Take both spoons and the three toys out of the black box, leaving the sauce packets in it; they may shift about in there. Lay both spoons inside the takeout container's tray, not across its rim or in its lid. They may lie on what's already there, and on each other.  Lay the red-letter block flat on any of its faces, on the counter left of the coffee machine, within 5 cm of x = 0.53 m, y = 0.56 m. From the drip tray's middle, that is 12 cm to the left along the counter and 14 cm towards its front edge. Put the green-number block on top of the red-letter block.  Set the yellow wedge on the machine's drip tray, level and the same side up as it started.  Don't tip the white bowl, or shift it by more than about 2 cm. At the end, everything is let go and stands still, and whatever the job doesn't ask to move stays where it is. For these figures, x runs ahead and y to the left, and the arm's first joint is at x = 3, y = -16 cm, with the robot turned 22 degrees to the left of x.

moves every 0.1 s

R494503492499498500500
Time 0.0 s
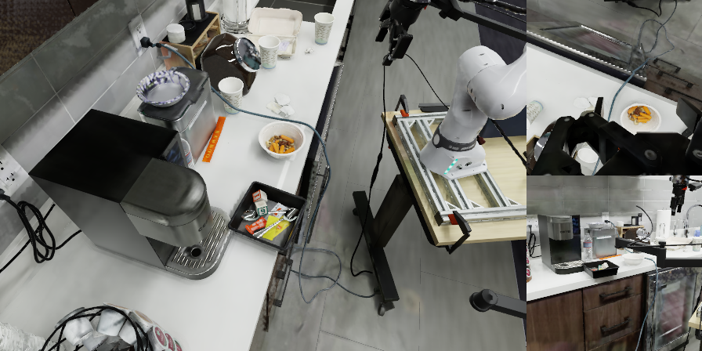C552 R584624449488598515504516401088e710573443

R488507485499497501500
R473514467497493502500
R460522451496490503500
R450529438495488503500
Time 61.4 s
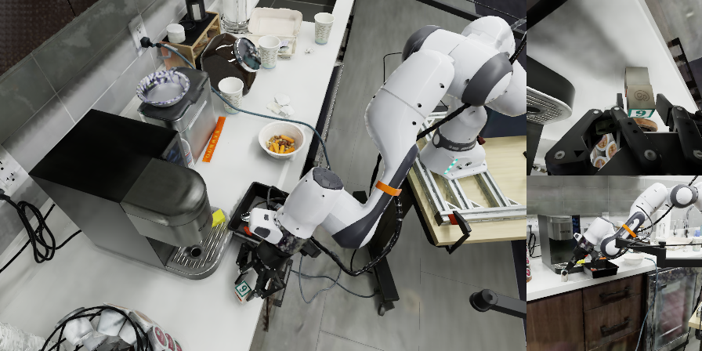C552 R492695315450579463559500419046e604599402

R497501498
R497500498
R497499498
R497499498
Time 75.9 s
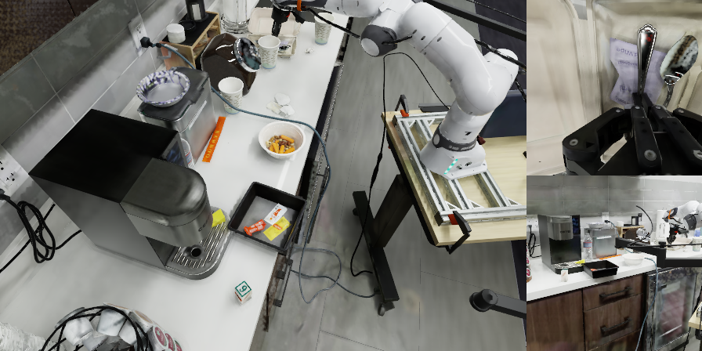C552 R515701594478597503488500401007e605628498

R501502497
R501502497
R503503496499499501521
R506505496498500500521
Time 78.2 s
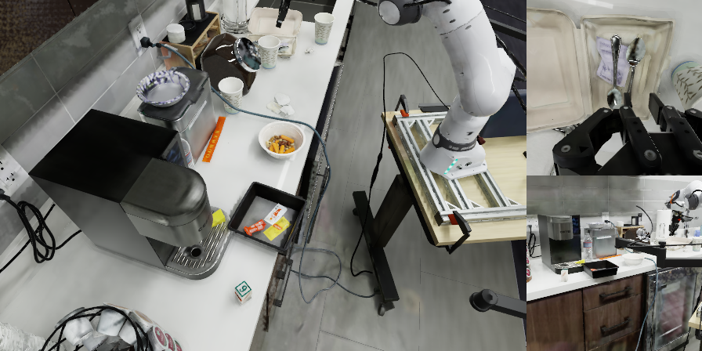C552 R522673585475597503488500401028e608598486

R518490488
R513496495
R509498500
R506498503
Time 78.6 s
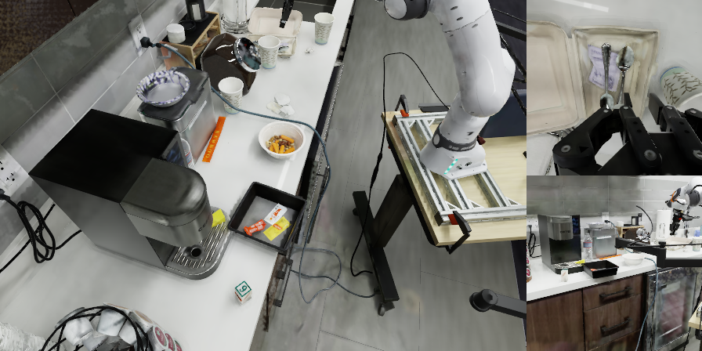C552 R524673581476597501489498401028e610593484

R504497505
R503496506
R503496505
R501497504
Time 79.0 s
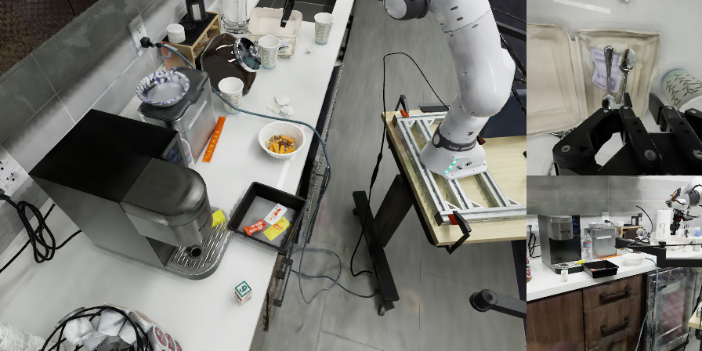C552 R525672582476597502488499401028e610593484

R500498502
hold
hold
hold
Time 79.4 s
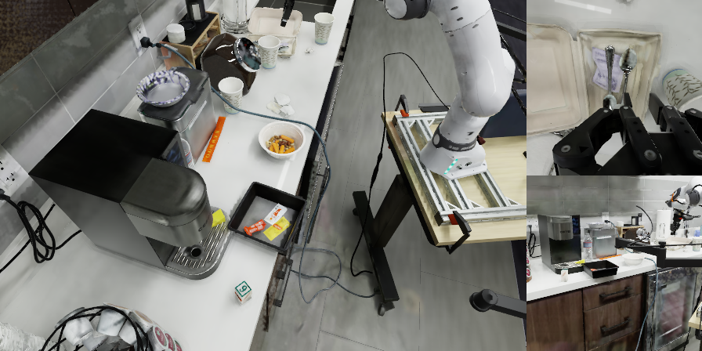C552 R526672582477597502488500401028e610593483

hold
hold
hold
hold
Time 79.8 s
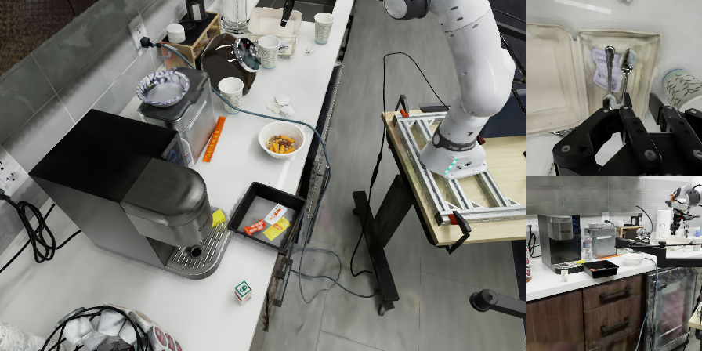C552 R525672582477597502488500401028e610593483

hold
hold
hold
hold
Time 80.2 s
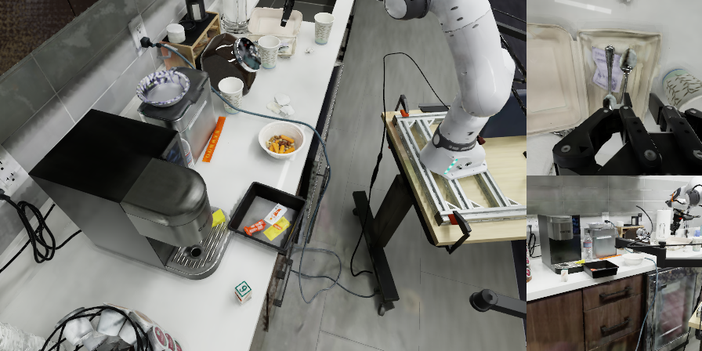C552 R525672582477597502488500401028e610593483

done
